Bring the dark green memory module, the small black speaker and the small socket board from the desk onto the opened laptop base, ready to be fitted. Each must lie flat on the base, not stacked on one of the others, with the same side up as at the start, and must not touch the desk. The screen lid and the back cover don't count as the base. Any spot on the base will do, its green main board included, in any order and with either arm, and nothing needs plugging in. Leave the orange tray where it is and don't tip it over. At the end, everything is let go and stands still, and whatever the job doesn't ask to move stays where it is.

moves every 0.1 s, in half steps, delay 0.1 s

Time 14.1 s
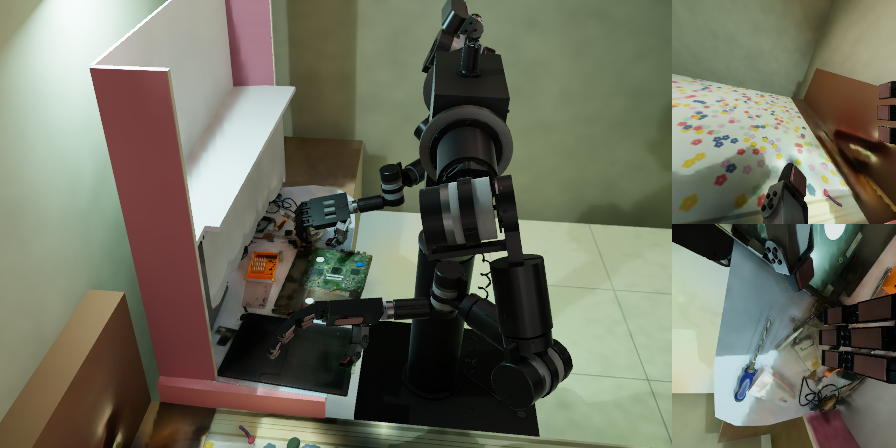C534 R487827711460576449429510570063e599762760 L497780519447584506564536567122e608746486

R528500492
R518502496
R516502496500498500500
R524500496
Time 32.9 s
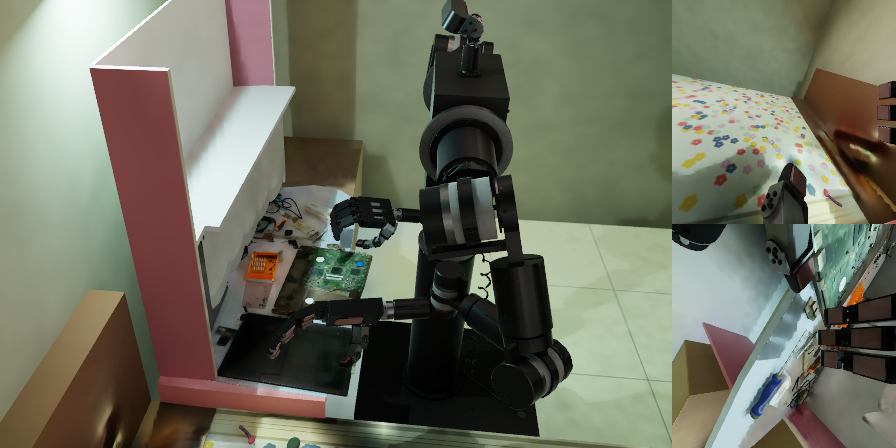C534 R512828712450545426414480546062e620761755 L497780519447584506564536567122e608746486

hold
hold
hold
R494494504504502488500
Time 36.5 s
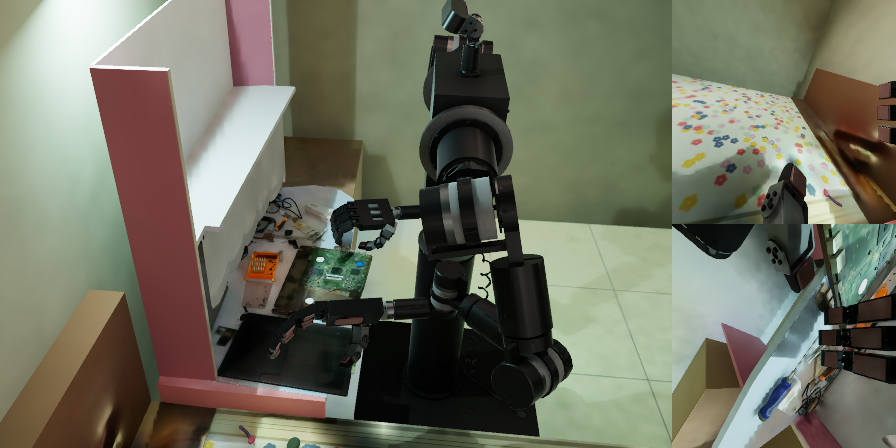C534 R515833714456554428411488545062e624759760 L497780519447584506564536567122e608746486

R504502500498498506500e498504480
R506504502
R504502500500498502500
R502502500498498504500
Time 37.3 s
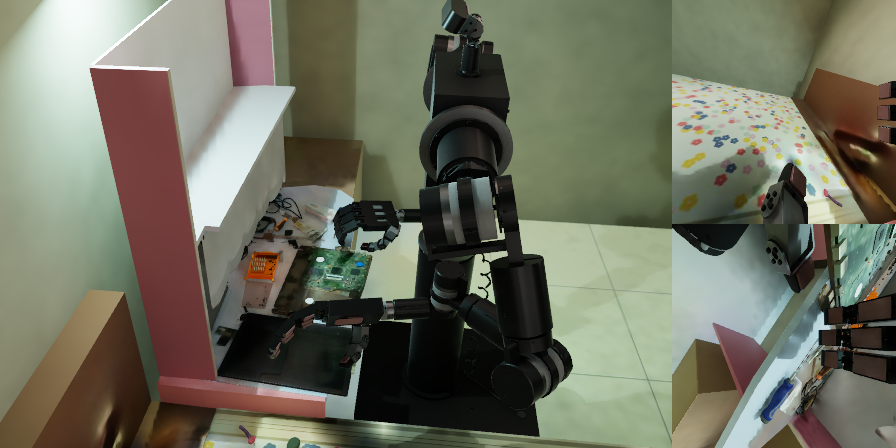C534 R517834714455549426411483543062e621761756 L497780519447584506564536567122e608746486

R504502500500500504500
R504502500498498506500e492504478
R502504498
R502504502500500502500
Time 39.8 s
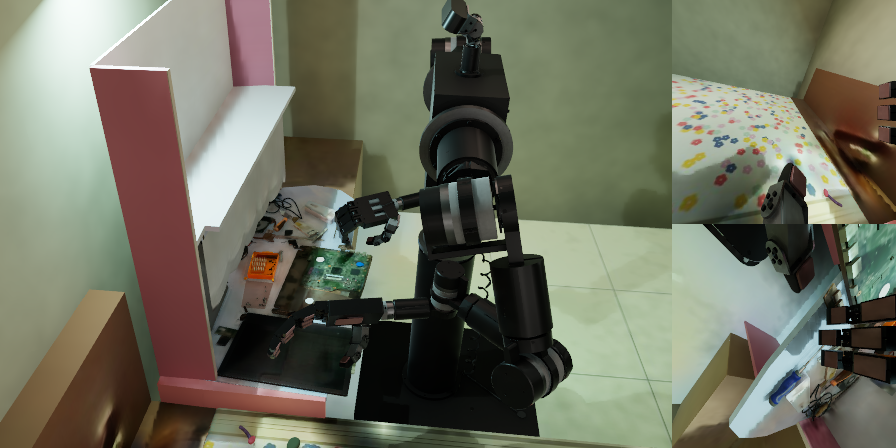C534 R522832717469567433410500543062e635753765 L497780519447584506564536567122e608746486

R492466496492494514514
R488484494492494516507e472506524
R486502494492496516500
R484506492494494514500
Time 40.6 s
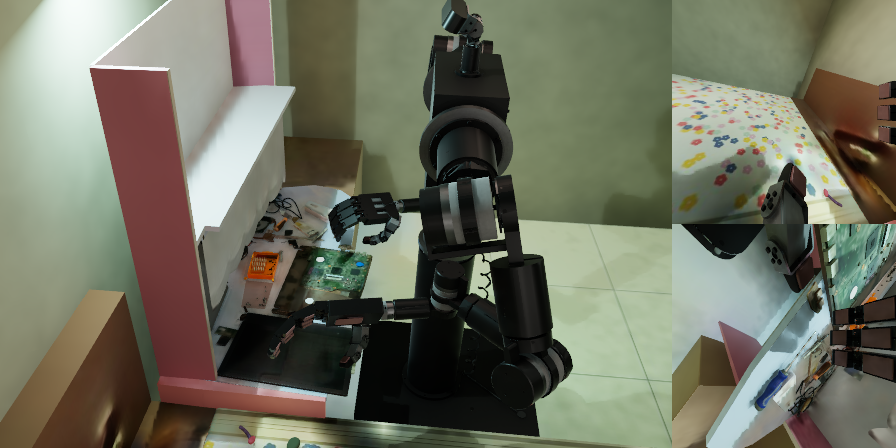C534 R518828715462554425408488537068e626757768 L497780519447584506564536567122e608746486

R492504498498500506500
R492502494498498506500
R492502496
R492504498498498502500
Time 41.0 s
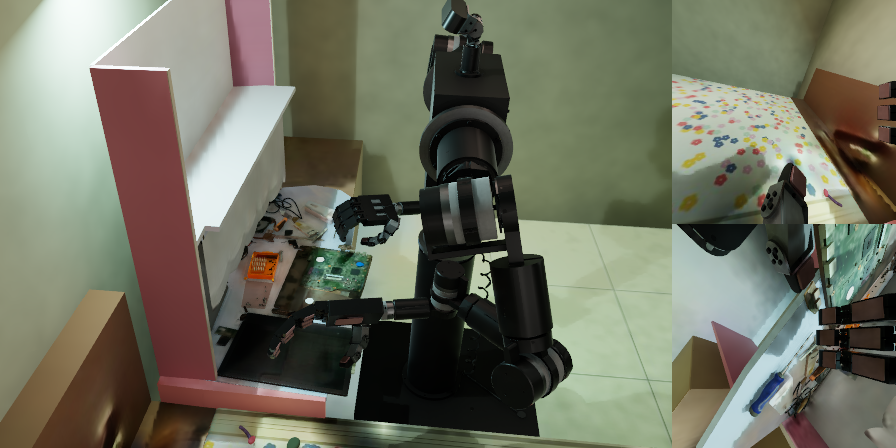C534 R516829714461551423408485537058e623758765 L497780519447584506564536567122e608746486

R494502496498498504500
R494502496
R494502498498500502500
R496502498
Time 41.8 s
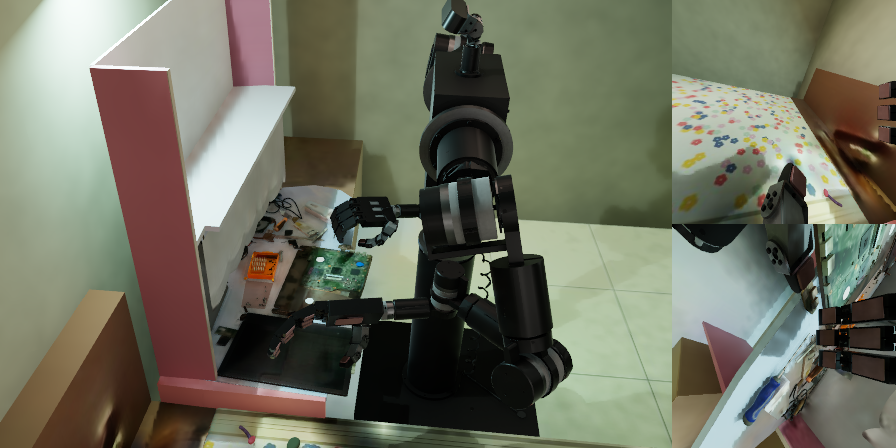C534 R514830713460548421408482535058e619760762 L497780519447584506564536567122e608746486

R496502500500500502500
R496502498
R496502498498500504500
R496500498
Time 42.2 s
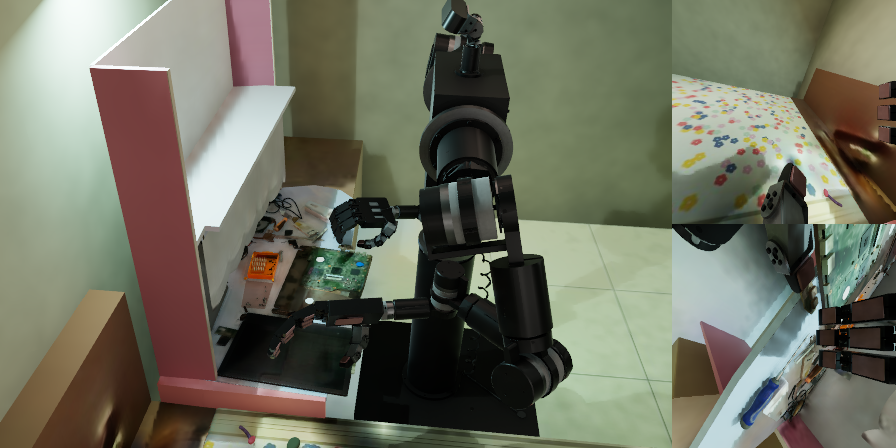C534 R513830713460547421408481535058e618761760 L497780519447584506564536567122e608746486

R496502496
R498502498500498502500
hold
hold
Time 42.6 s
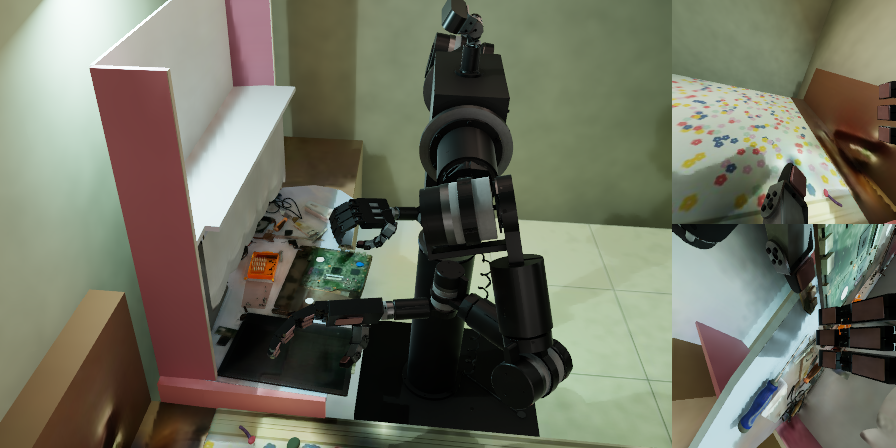C534 R512831713460545421409480535058e616762758 L497780519447584506564536567122e608746486

hold
hold
R498500496500504500500
R496500490500508500500
R498504490500508500500
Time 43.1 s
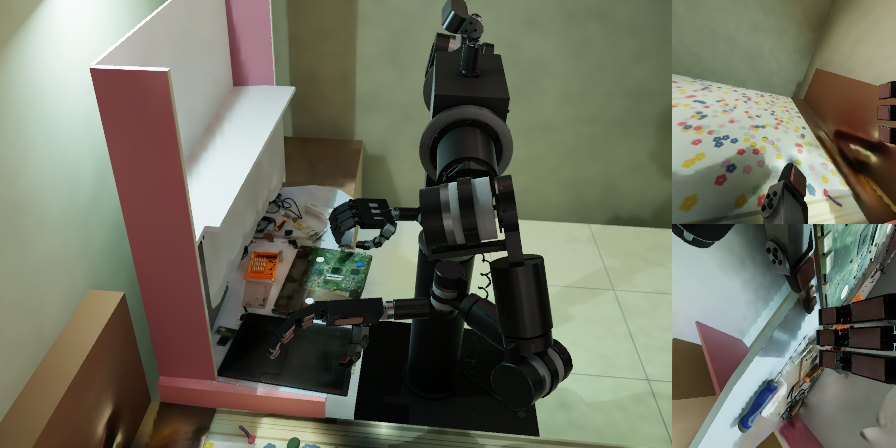C534 R512831712458545422409479537058e616762757 L497780519447584506564536567122e608746486

R498506492
R498508496
R500512500
R496508496500502500494
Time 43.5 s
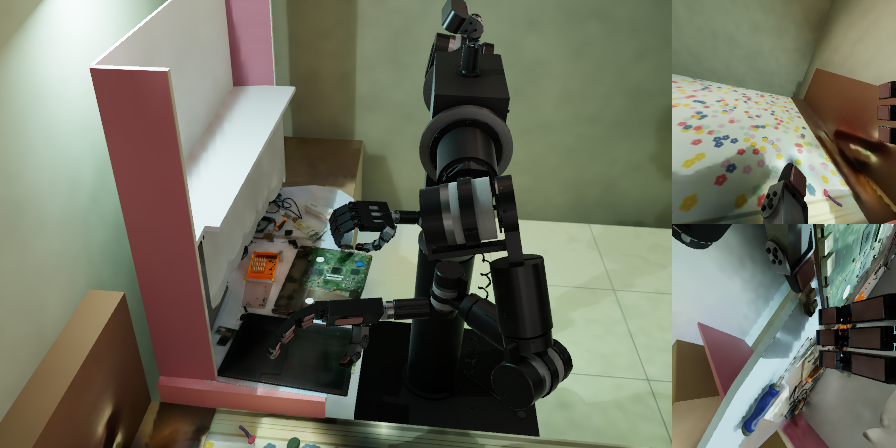C534 R512832711456546423410479539058e615762753 L497780519447584506564536567122e608746486

R494500494500502500494
R494498496500500500495
R494500496500500500494
R496500498500500500494
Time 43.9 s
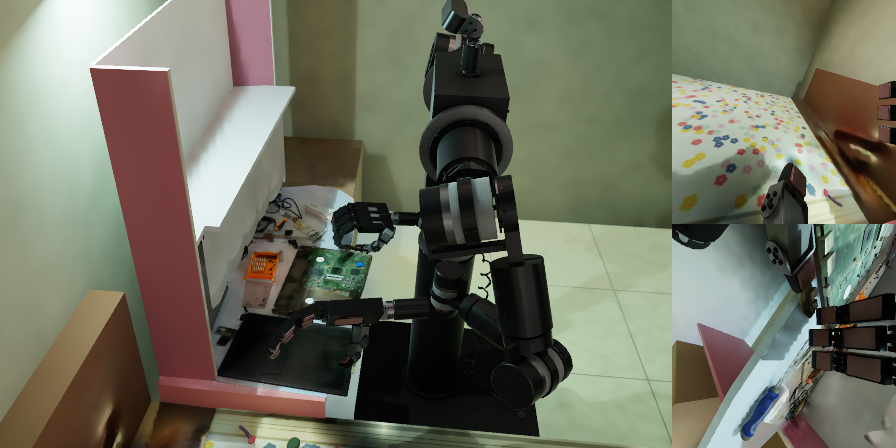C534 R511833710455545423411479540045e614763752 L497780519447584506564536567122e608746486

R498500498500500500494
R500500500
hold
hold
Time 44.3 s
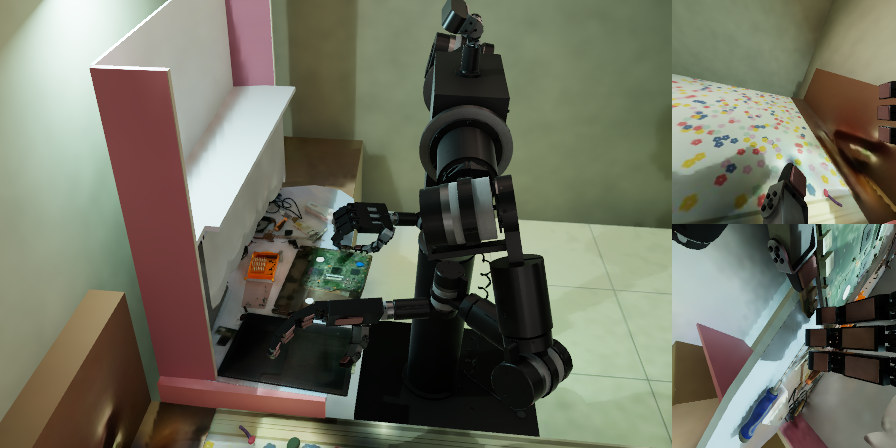C534 R510832709455545423411480540039e614763752 L497780519447584506564536567122e608746486

R500500500500500500493
R500500500500500500493
hold
hold
hold
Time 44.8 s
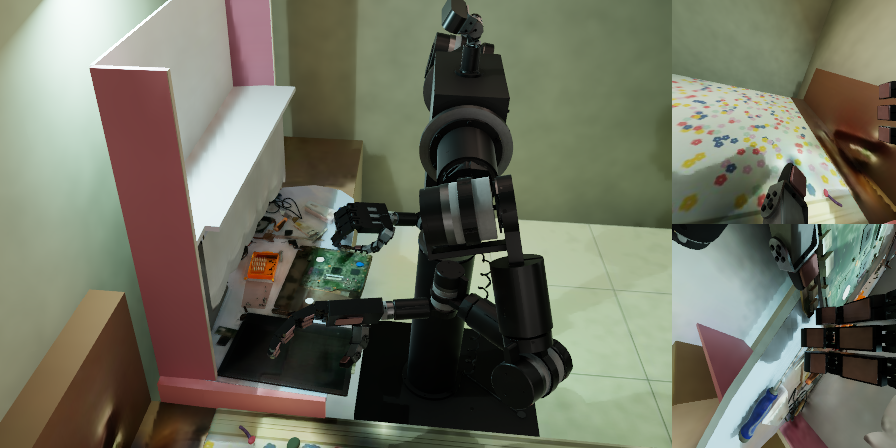C534 R510832709455545423411480540031e614763752 L497780519447584506564536567122e608746486

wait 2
R500490500
R500478500
R502476502
R500474500
R500476500
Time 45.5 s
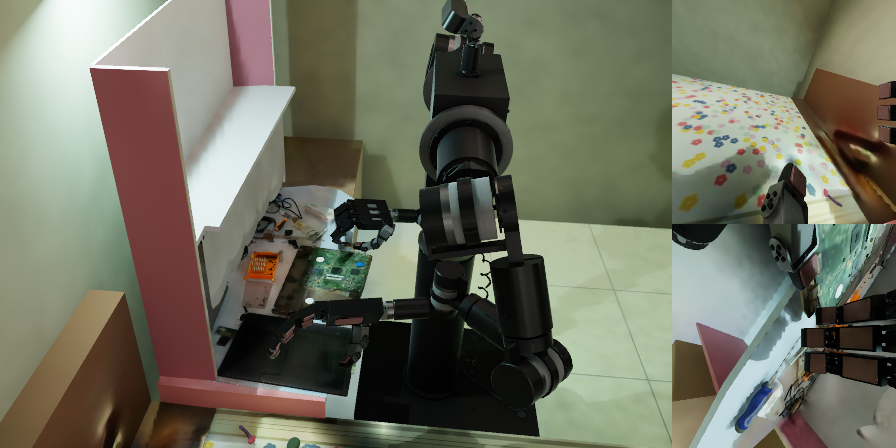C534 R510828709455545423411480540031e617762755 L497780519447584506564536567122e608746486

R502476500
R502486502
hold
hold
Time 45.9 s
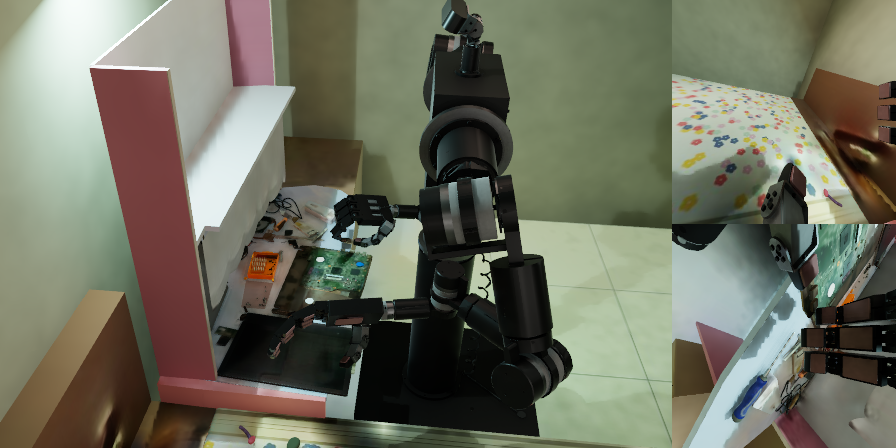C534 R510824710455545423411479540031e620761758 L497780519447584506564536567122e608746486

hold
R492502490
R484502482
R480500478500500498500
R482500478
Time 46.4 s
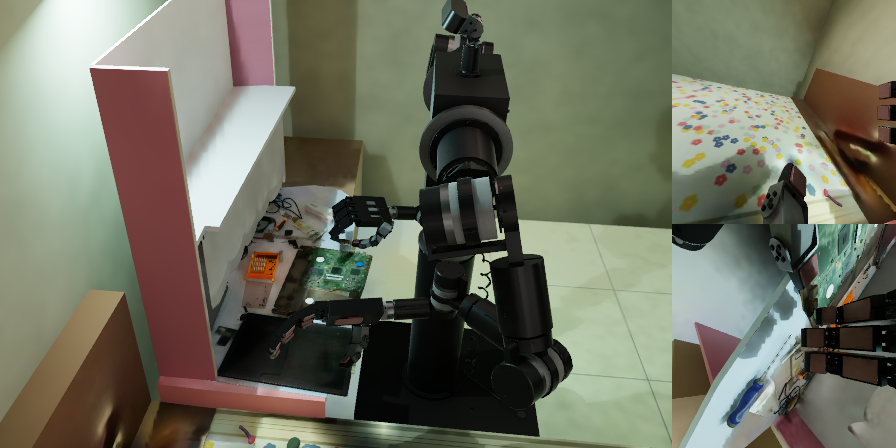C534 R508825707455546423411480540031e619761756 L497780519447584506564536567122e608746486

R482500480
R484502482
R484500482500500498500
R482500480
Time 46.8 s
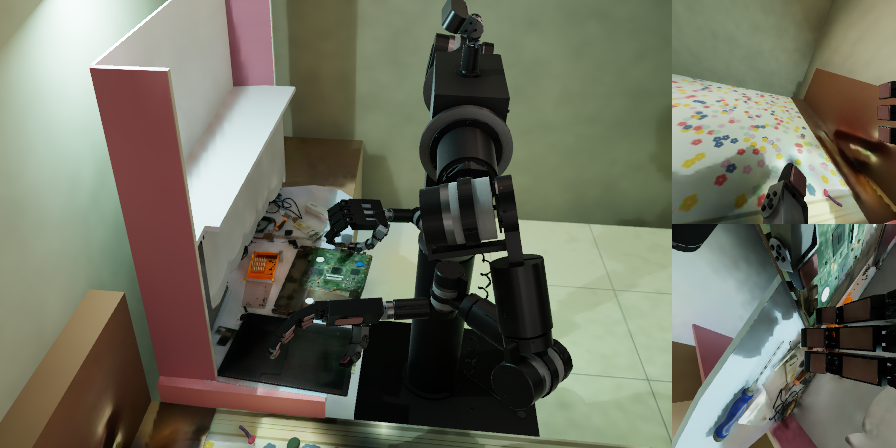C534 R504825703456546423410481540031e616762753 L497780519447584506564536567122e608746486

R480500480
R480502480
R482502478502500498500
R484500480
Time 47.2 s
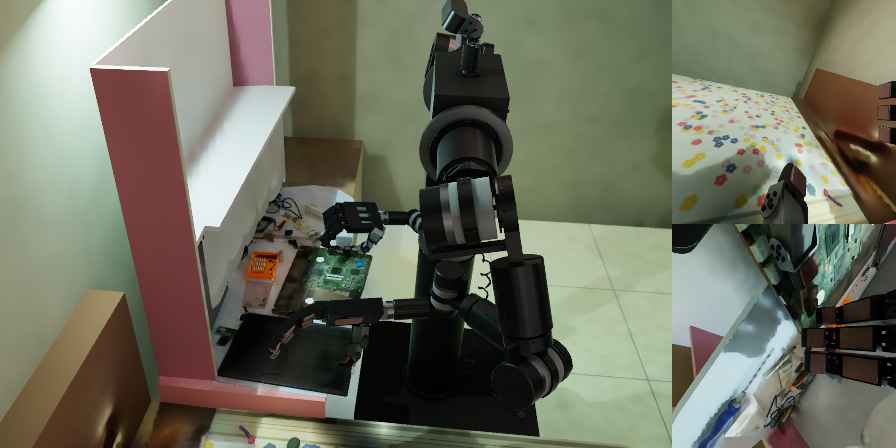C534 R500826699456547423410481540031e613763750 L497780519447584506564536567122e608746486

R484498482
R482500480
R482502478
R482502478500500498500
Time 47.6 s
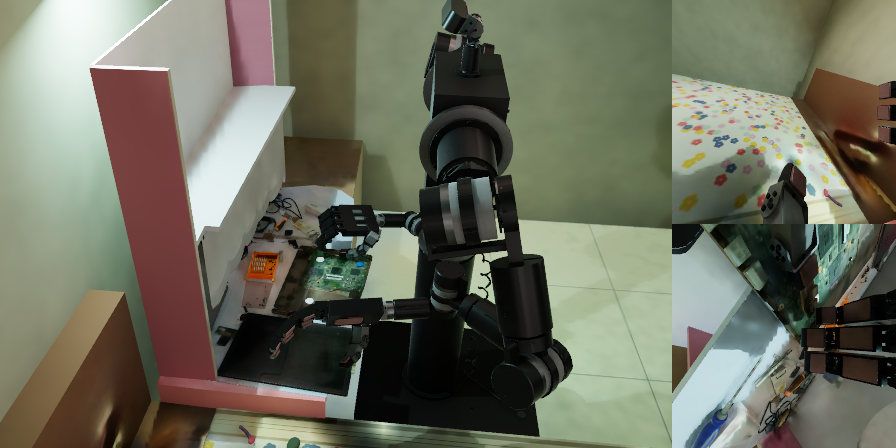C534 R497826694456548424410482540031e610764746 L497780519447584506564536567122e608746486

R482500480
R482498482
R482500482
R482502480502498498500
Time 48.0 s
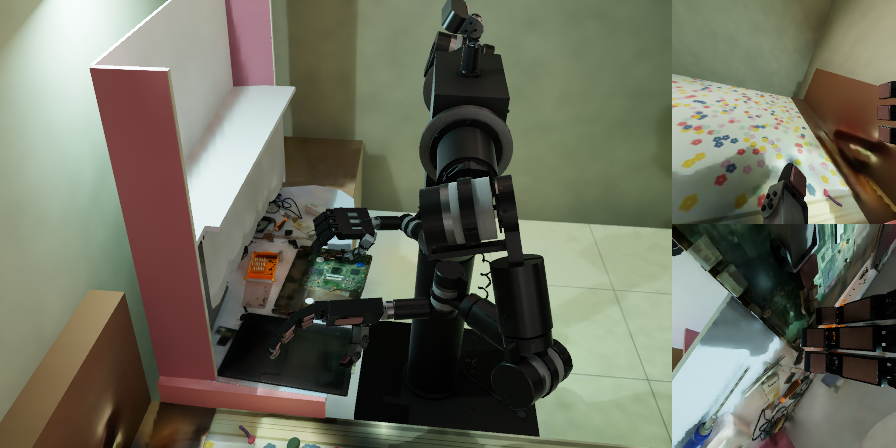C534 R493826690457548424410483540031e607764743 L497780519447584506564536567122e608746486

R482502480
R484500482
R486500482
R486500484
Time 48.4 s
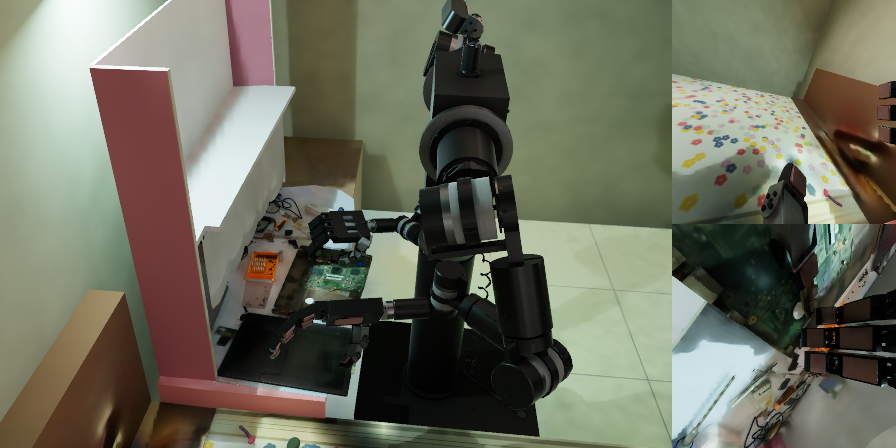C534 R489827686458549424410483539031e604764740 L497780519447584506564536567122e608746486

R488500486
R490500488
R490500488500500498500
R490500490
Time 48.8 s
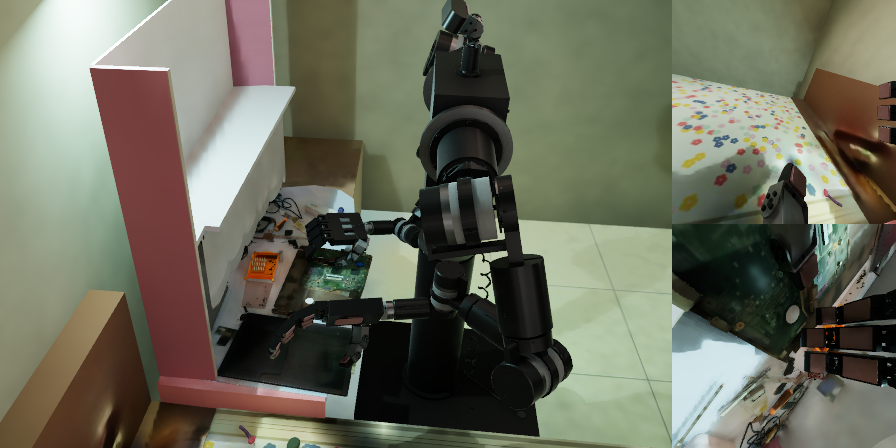C534 R487827683458550424409483539031e601764737 L497780519447584506564536567122e608746486

R492500492
R492500492
R492500492
R494500492
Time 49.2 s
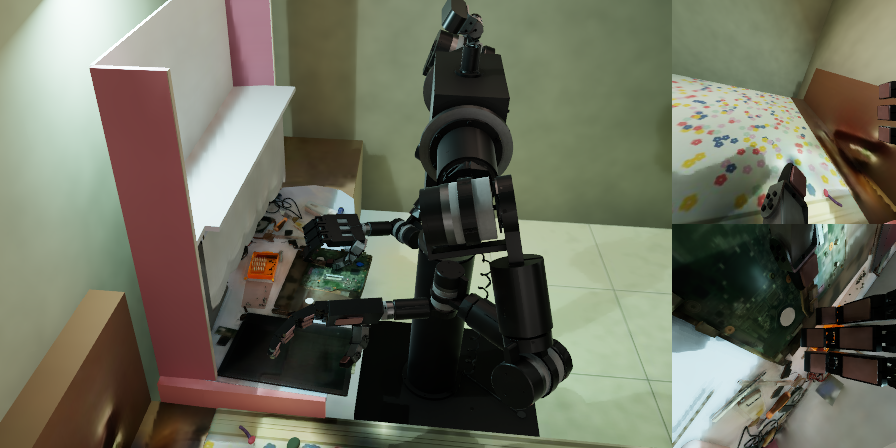C534 R485827681458550424409484539031e599764735 L497780519447584506564536567122e608746486

R494500492
R494500494
R496500496
R496500496
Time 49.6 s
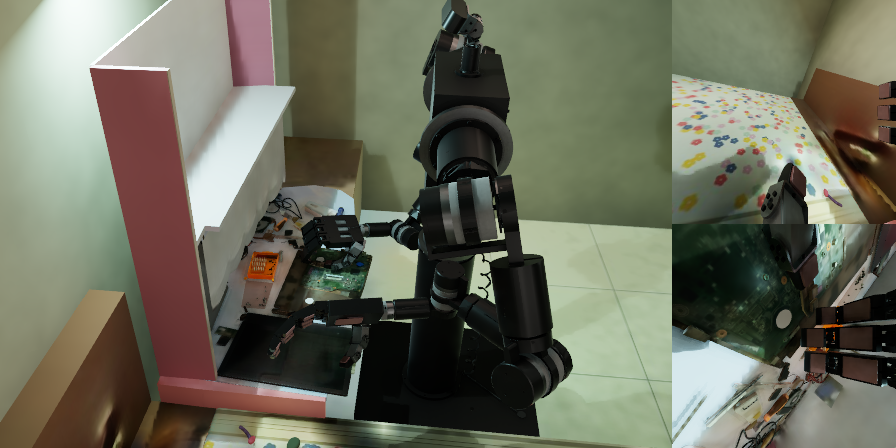C534 R484827680458550424409484539031e598764734 L497780519447584506564536567122e608746486

R496500496
R496498496
R496500496500500498500
R498500496
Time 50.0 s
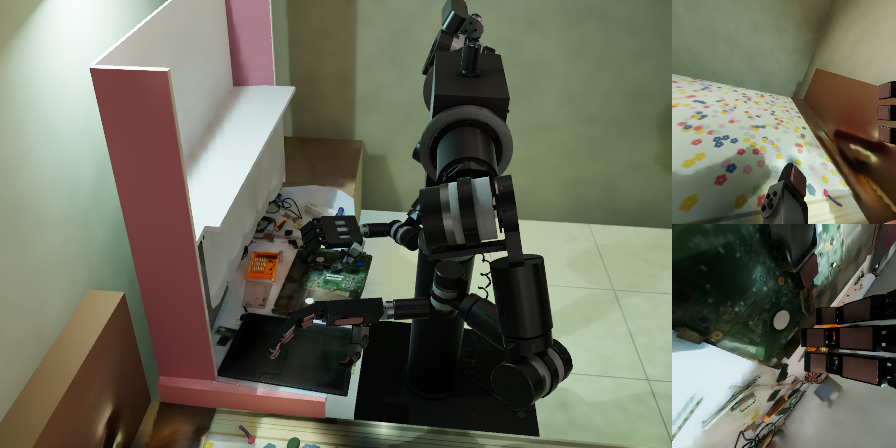C534 R483827679459550424409484539031e597764733 L497780519447584506564536567122e608746486

R498498496
R496500496
R496500496
R496500496
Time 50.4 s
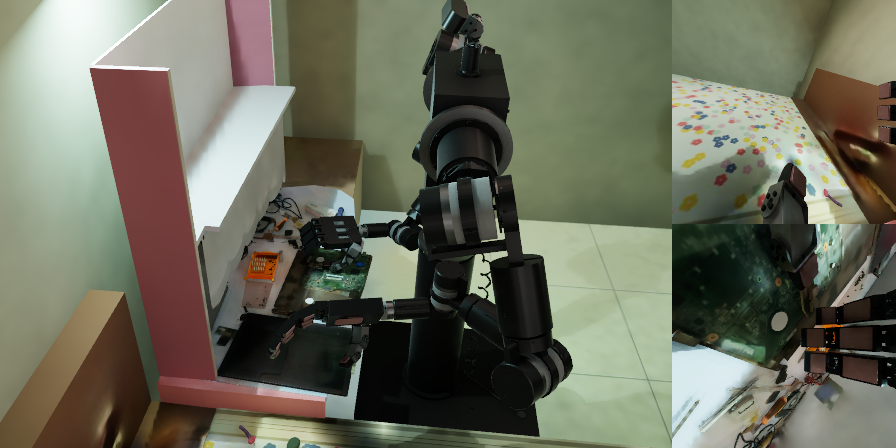C534 R483827678459550424409485539031e597764733 L497780519447584506564536567122e608746486

R496500496
R498500496
R498500496
hold
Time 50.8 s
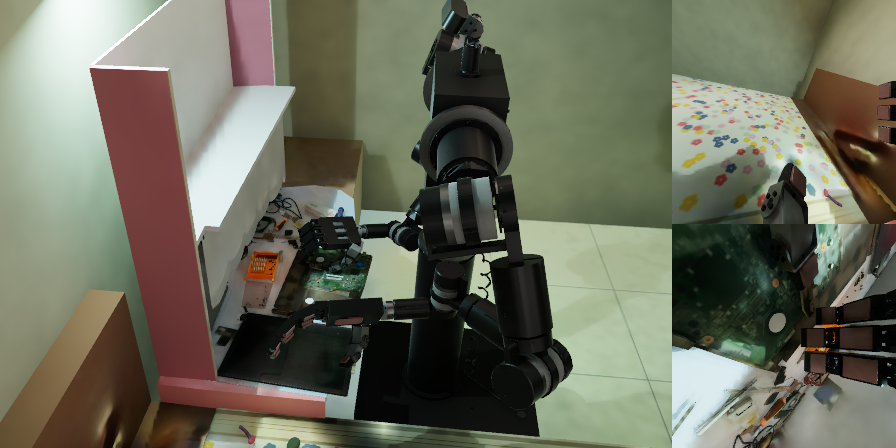C534 R482827677459550424409485539031e596764732 L497780519447584506564536567122e608746486

hold
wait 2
R500502500
R500504500
R500504500
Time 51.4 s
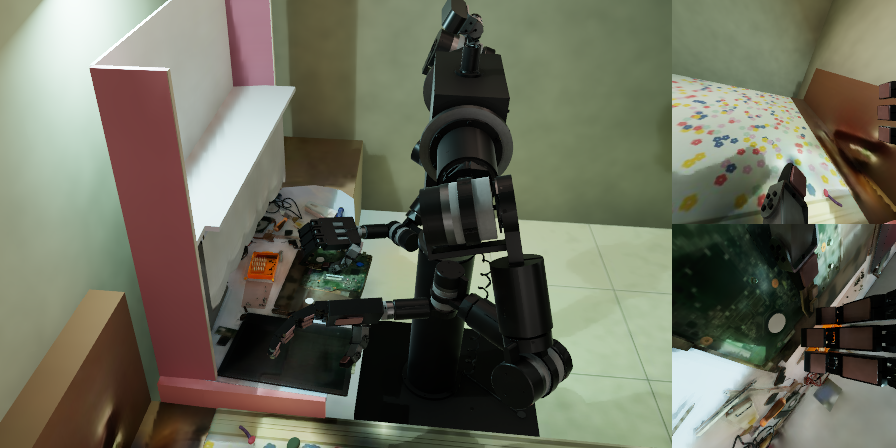C534 R482827677459550424409485539031e596764731 L497780519447584506564536567122e608746486

R500504500
R500504500
R500506500
R500506500502502500500
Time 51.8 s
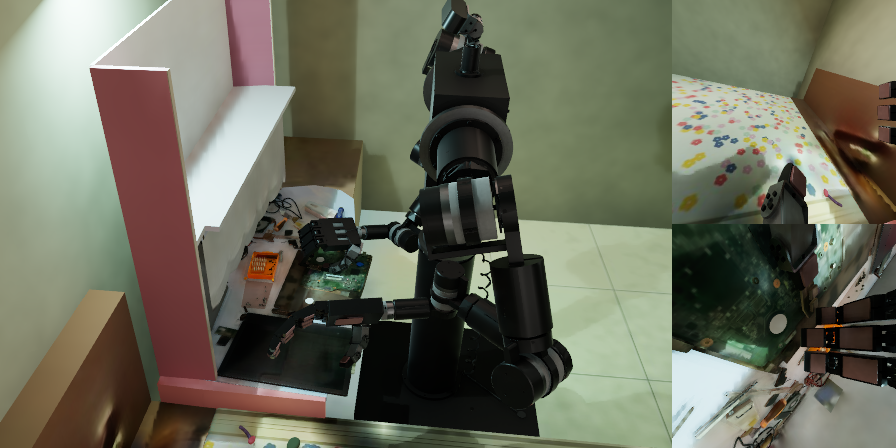C534 R482828677459550424409485539031e595764731 L497780519447584506564536567122e608746486

R500500500500500500500
R500500500500500500500
hold
R502500500
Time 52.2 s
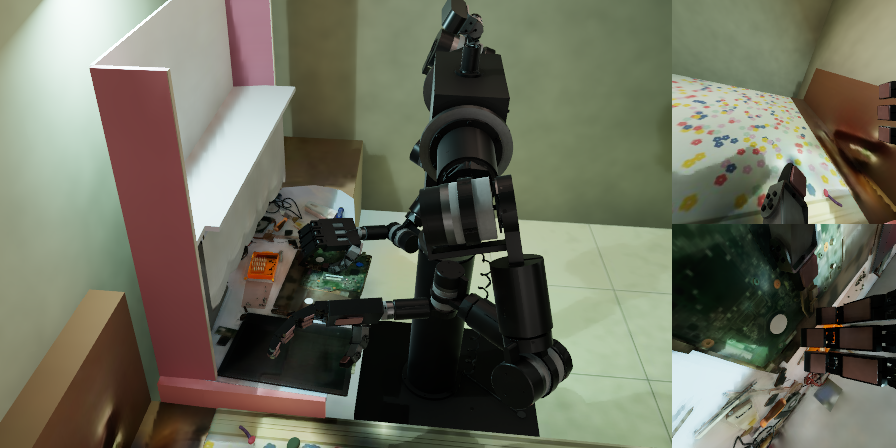C534 R482828677458550424410484539031e595764730 L497780519447584506564536567122e608746486

R502498500
hold
hold
hold
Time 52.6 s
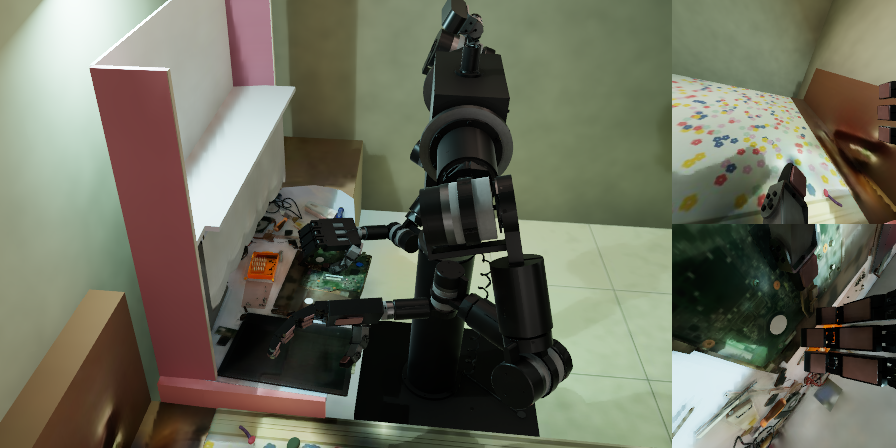C534 R482828677458550424409484539031e595764730 L497780519447584506564536567122e608746486

R502500500500500500511
R502498500500500500511
R502498500500500500511
R504500502500500500509
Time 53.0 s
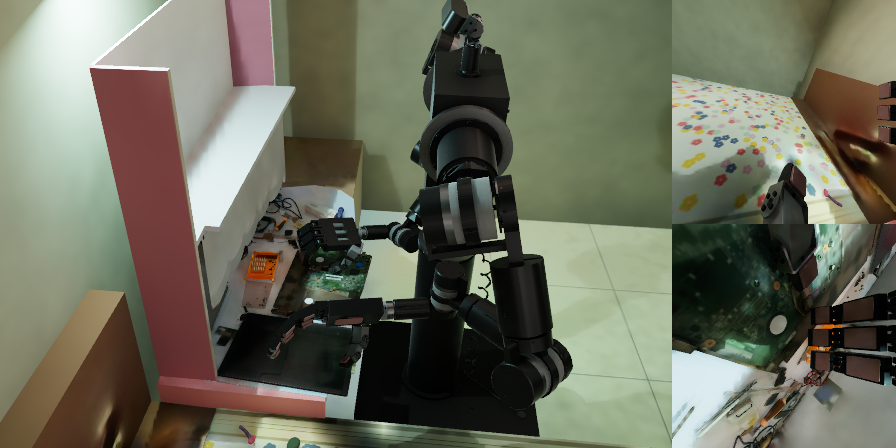C534 R482828677458550424410484539045e595764731 L497780519447584506564536567122e608746486

R504498500500500500511
R502498500500500500509
R498476508500506498500
R494452514500512494500
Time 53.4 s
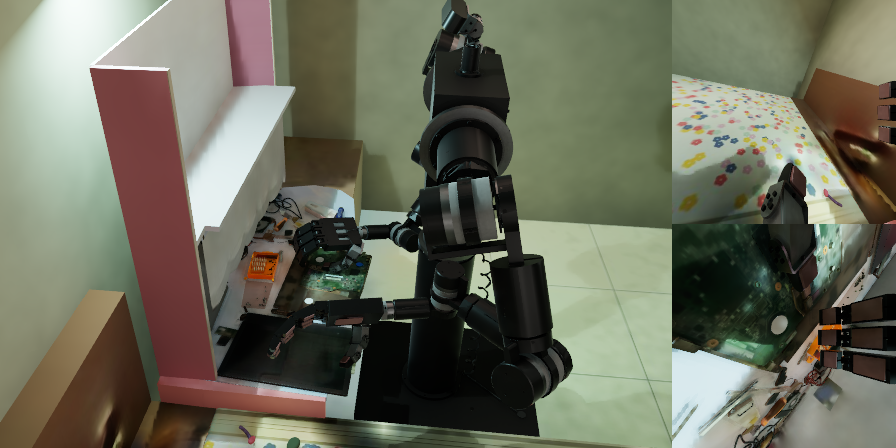C534 R482827677458551425410484540060e597764731 L497780519447584506564536567122e608746486

R492470520498518492509
R490494524498522490509
R490500518498520490500
R488498520498522490506
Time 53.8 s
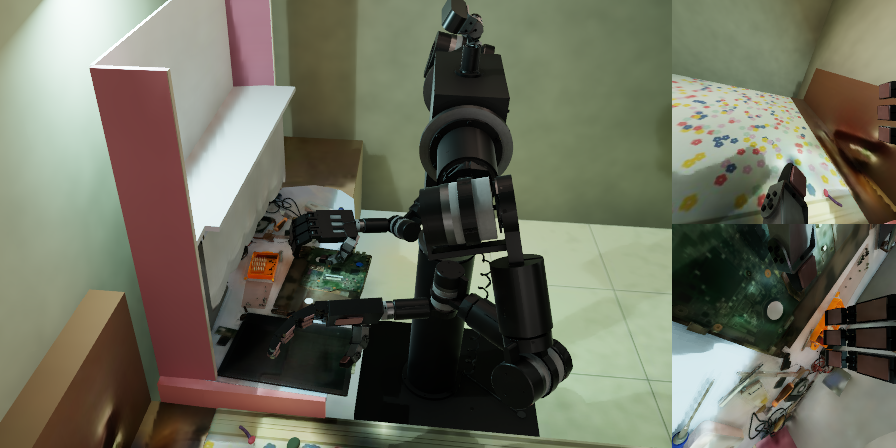C534 R480822682451554431415490552068e604763728 L497780519447584506564536567122e608746486

R488500522500522490507
R490500518498520490500
R488500520498520490506
R488498522498522490507e494488462
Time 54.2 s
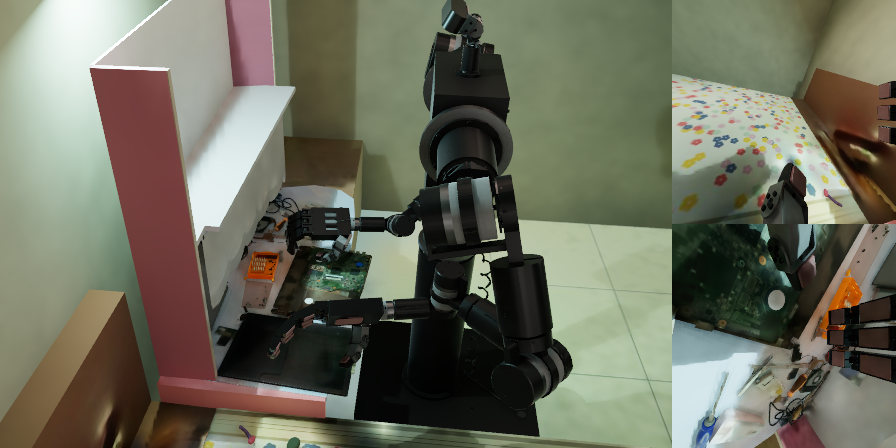C534 R477823687445558440425496566076e605760718 L497780519447584506564536567122e608746486

R490498518498520492500
R488500518498520492500
R486502522500522490500
R488500518498520490500
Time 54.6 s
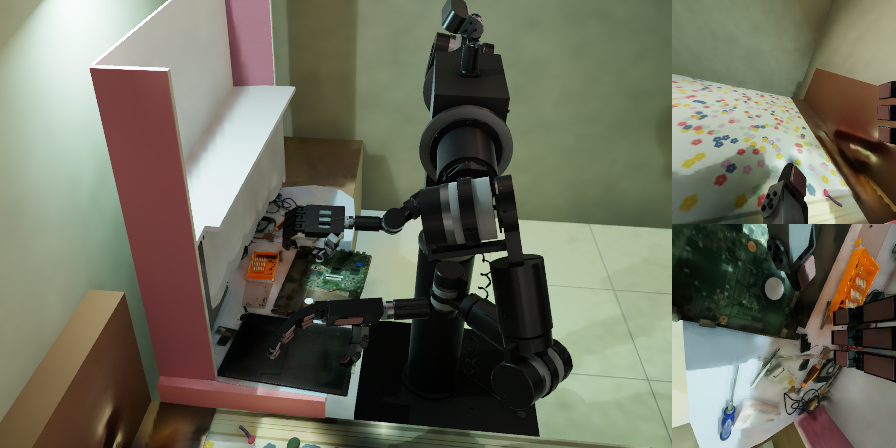C534 R475823692440562450436501577081e603757709 L497780519447584506564536567122e608746486

R488500520498520490500
R486502522498522490500
R488502518498522492500
R488500518500520492492e470490486
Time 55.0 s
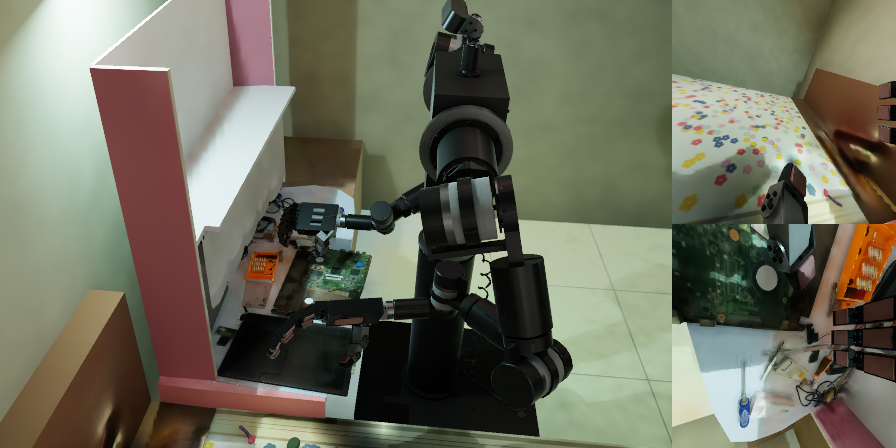C534 R472824696438567459450506587081e598753700 L497780519447584506564536567122e608746486

R488500518498518492492e470494494
R486498516498516494500
R490500514500514494500
R492500512498512496495
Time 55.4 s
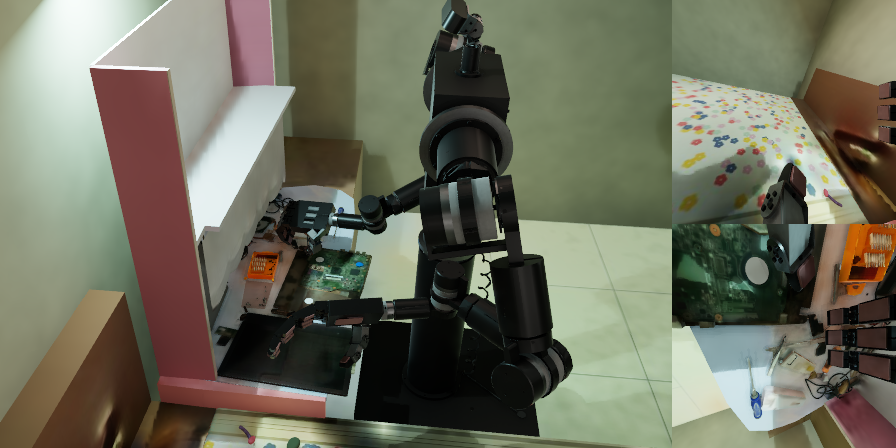C534 R470824700437571468463509592072e591750697 L497780519447584506564536567122e608746486

R492500512500512496495
R492500512500510494500e476500506
R492500510498510496500e480504512
R492498512500508498500
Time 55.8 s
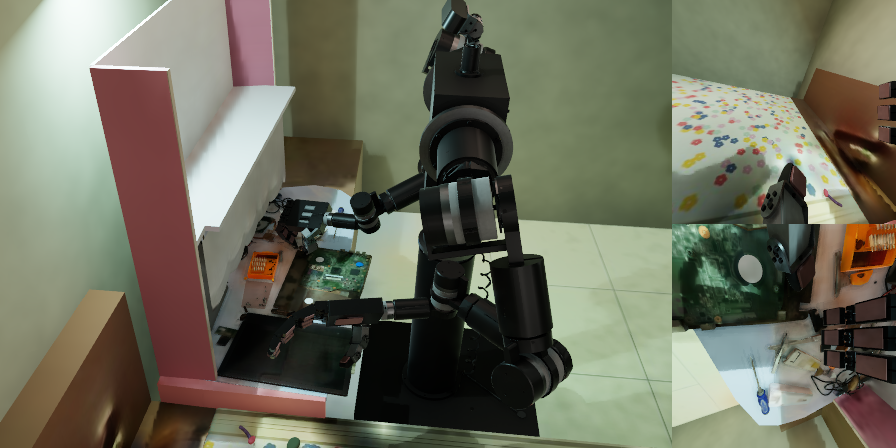C534 R469825703438573473472511595067e585749695 L497780519447584506564536567122e608746486

R492500510500506496500
R496500506500506498500
R496498506500506498495
R496500506500506498495e484504512
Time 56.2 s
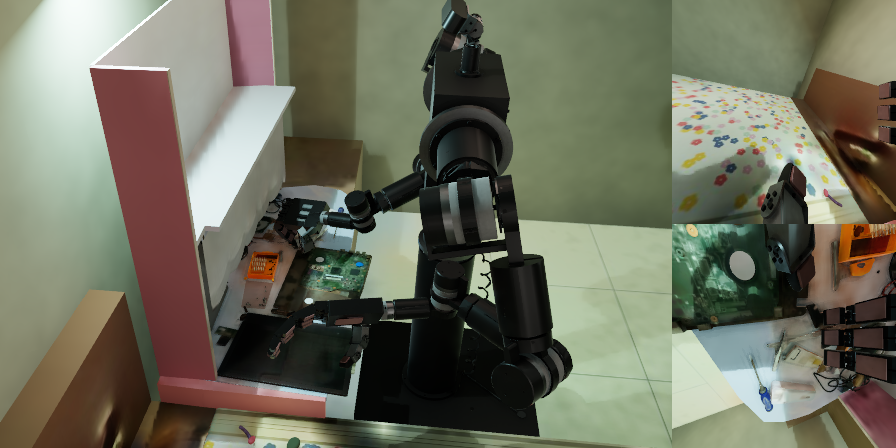C534 R468825704438575476477511597064e581748696 L497780519447584506564536567122e608746486

R496500506500506498500e484508516
R492498508500504498500
R494498506500504498500
R498500506
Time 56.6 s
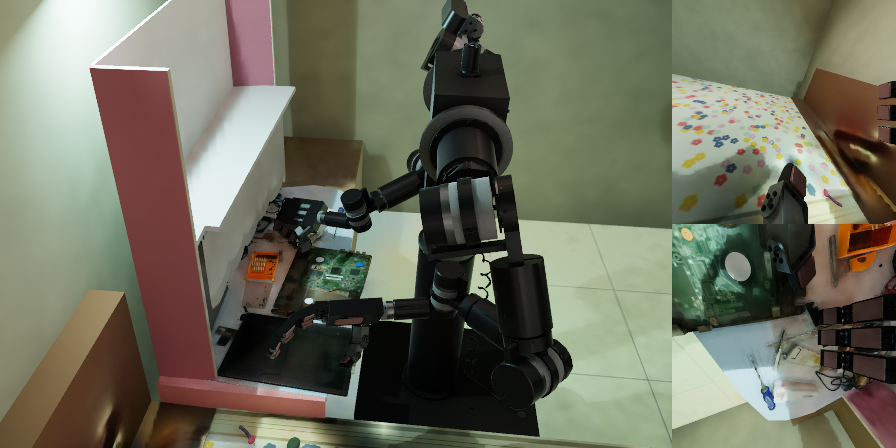C534 R467825706439576479481512597061e578748697 L497780519447584506564536567122e608746486

R498500506500504500500
R498500506500506498500
R496498504e486506516
R496498504500504500500e488508518
